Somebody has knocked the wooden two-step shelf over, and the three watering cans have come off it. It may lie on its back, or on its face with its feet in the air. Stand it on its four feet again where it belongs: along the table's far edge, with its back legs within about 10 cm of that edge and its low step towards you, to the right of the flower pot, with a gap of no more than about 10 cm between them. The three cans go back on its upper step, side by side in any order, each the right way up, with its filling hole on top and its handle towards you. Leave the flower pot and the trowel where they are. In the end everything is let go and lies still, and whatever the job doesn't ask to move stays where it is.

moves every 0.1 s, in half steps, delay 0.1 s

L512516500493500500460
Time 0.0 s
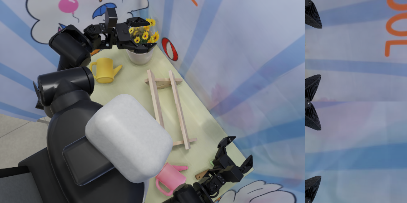C576 R599707254575529560562502421092e477696171 L503672364592527527529499404092e399693293

L525532499488502500460
L539546490481502500460e505502516
L543556485477502500469e508504516
L541558482475502501485
L541554475472498501493
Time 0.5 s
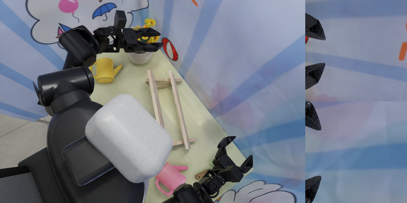C576 R599707254575529560562502421092e477696171 L510684362592532522529484406044e402694295

L540550466469496500500e535516495
L533536470477498500500e517506501
L528538469476496503500
L532542461470492505500
L526524470477494500500
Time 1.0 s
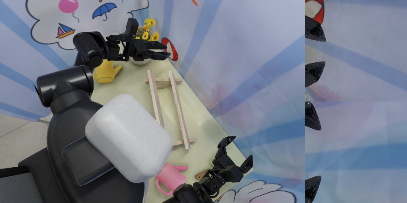C576 R599707254575529560562502421092e477696171 L518697353590541518535462414042e411698293

L526516470477494500500e548512489
L525530464471490506500e538508497
L525532461468490508500
L523532458466490509500
L523526458464490510500e506502506
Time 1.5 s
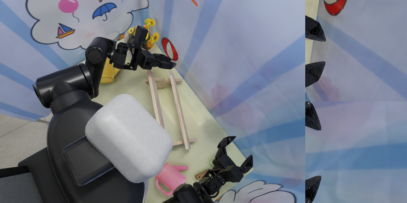C576 R599707254575529560562502421092e477696171 L524703344586549514544444429042e422701291

L519528455464490510500e487498510
L516530453466492514500
L512528450466494517500
L514520451467494516500e475494527
L512518455468492517500e472492531
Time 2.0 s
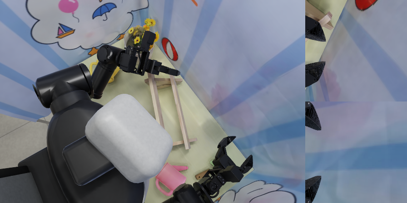C576 R599707254575529560562502421092e477696171 L528708333577563504559431457042e421700294

L505520450469496519500
L507514451468496517500
L509510457468492517500e500498526
L509506457468492517500e497496533
L502510457472496520500
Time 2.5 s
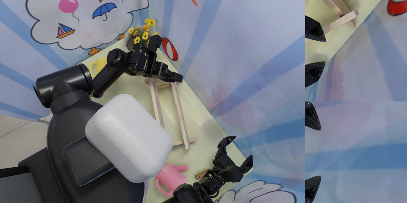C576 R599707254575529560562502421092e477696171 L529712323567574490571433480042e419699300

L504506457472496520500
L505504459470494521500e488484568
L501506460473496521500e479476588
L495508458474496523500
L495510458474496523500
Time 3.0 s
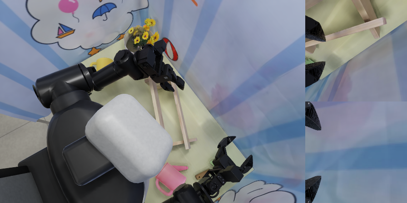C576 R599707254575529560562502421092e477696171 L529714312552581471585447504042e419696314

L495512461476496522500e504472571
L494514468480498522500e506474562
L494512478487498517500
L495512484491498512500
L496512486492498510500e502484529
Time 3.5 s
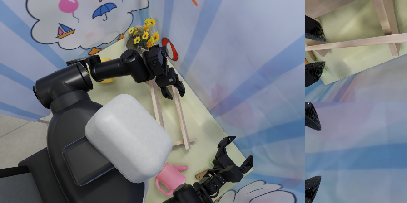C576 R599707254575529560562502421092e477696171 L528716306541582461591461513042e420692325

L495512489494500509500e500478538
L494512494495500508500
L495510491495498508500
L495510491495498508500e502482529
L498508489495498508500e503474538
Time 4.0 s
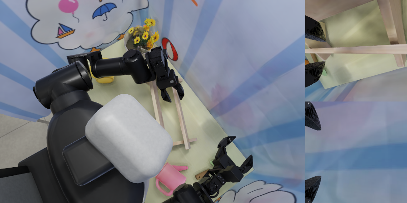C576 R599707254575529560562502421092e477696171 L527719302536582456593468517042e421689329

L496506498499500506500
hold
Le500492512
Le500492512
hold
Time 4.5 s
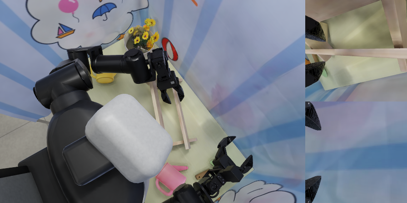C576 R599707254575529560562502421092e477696171 L526720302534583456594470517042e421687334

hold
hold
L507514493
L514530484501500502500
L517540478500500504500e518494515
L519540477e521488522
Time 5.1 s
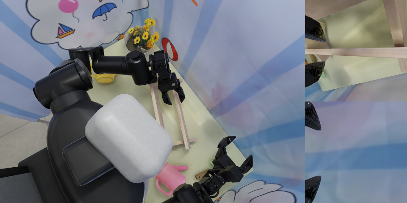C576 R599707254575529560562502421092e477696171 L529725299534583456594471518042e423687334

L514542484502500503500
L511540484
L509526488
L507520489e513492513
L510518489e513488518
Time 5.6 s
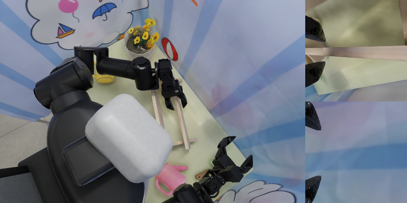C576 R599707254575529560562502421092e477696171 L532732296534583456594471518042e426686335

L503522493
L503518493
L504514495
L506512494
L506512494e510494508
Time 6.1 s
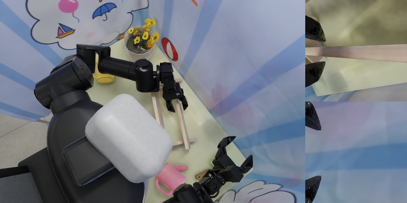C576 R599707254575529560562502421092e477696171 L533736294533584456594472518042e427685337

L505512492e511494510
L502510499
L500506500499500503460
L501504502499500503460
L502502499501500502466
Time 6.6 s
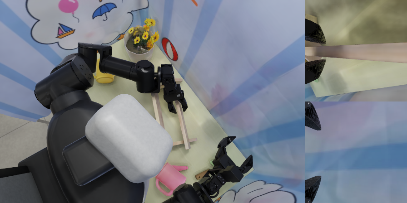C576 R599707254575529560562502421092e477696171 L534737293533584456594472518016e428685338

L499502498500500500484
L499502498500500500484
L498502497500500500484
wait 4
L499492498
L499484498
L502464499
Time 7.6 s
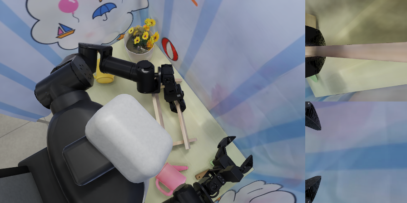C576 R599707254575529560562502421092e477696171 L533737293532584457595474518016e428684338

L506448501
L521434508504496483490
L530432510509490473490e484488512
L529446508511488468490e469490507
L523462502511492465490
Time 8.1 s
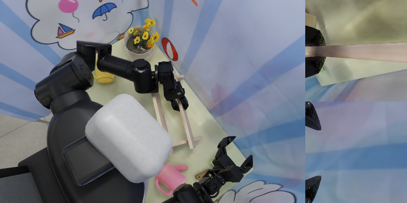C576 R599707254575529560562502421092e477696171 L538724294547580463588459522016e425683339

L517474504510492466490
L517474508510490466490
L513476513510488466490
L509478511510490466490
L504482514512490467490
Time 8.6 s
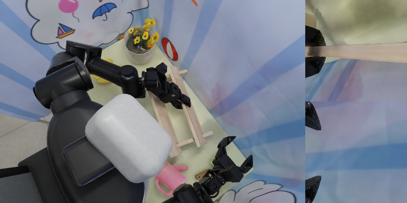C576 R599707254575529560562502421092e477696171 L542719297574563477567430524016e412681336

L503482517512490467490e448494480
L498486520512490467490e447492479
L496490524512490467490
L491498531513490468490
L488498531514490470490
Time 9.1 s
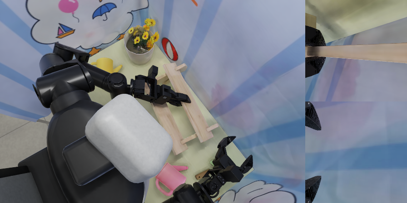C576 R599707254575529560562502421092e477696171 L541716302590541490543412521016e401679333

L484500536516490469490
L482502535518490468490
L473514536519490470490
L471516532518492472490
L481514519511496484490
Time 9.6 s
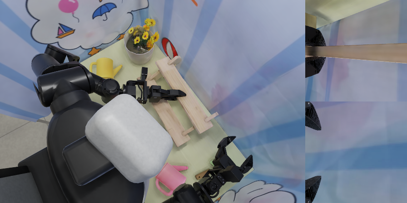C576 R599707254575529560562502421092e477696171 L536718311599515503515402509016e394677329

L487512513507496489490e490506480
L486504511507496489490e489508479
L485508514505496490490
L490504514507496489490
L493500511506498491490
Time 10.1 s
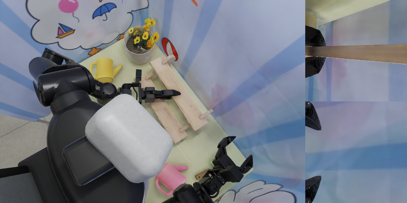C576 R599707254575529560562502421092e477696171 L531722314600507507507400504016e392677326

L497498507504498495490
L496496505503498493490
L494496506504498491490
L494500506503498493490
L494498506503498493490
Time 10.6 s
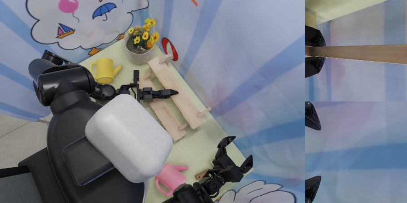C576 R599707254575529560562502421092e477696171 L529724315600503508503400502016e392678324

L498494504503500493490
L501494502
L504490500
L506488501
L506488501
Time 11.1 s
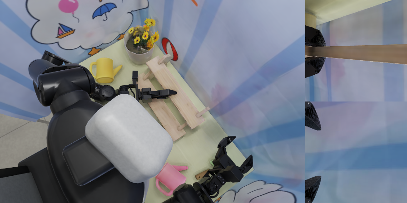C576 R599707254575529560562502421092e477696171 L528725315600502508502400501016e391678324

L506488501
L506488501
L506488501
L504490502
L504492502
L504494502
L504494502
L501496502
L501496502
L501502502
L502506503
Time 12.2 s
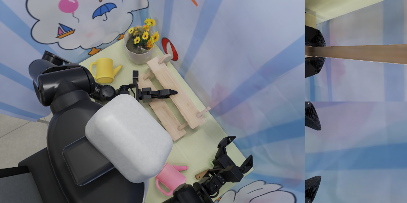C576 R599707254575529560562502421092e477696171 L529724315600501508501400501016e392679323

L502510503
L501512502
L500514500501498497490
L500514500
L500516500
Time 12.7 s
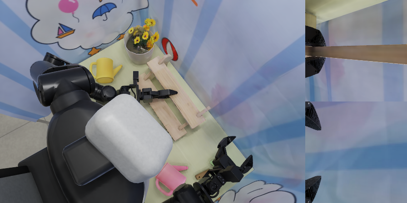C576 R599707254575529560562502421092e477696171 L529727315600500509500400500016e393680322

L500514500
L500512500
L500508500
L499508498
L499506498499500503527
